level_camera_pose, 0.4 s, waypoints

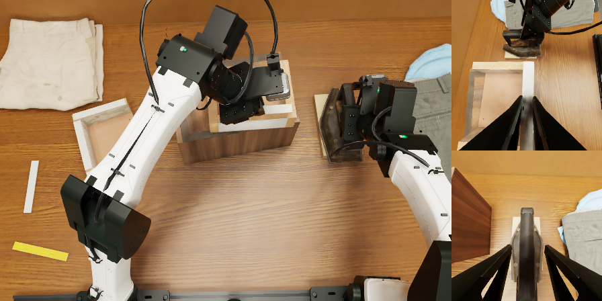R 283 768 374, -2 75 66, 100 -1 5, 54. L 59 666 335, 57 82 6, 6 3 -100, 17. Camera 907, -1 94 35, 100 1 0
R571692343498575566600499505054 L515667334557582506506503400017

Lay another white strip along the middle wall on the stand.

R571697343498578563600499505054 L513673334555583503507499400009
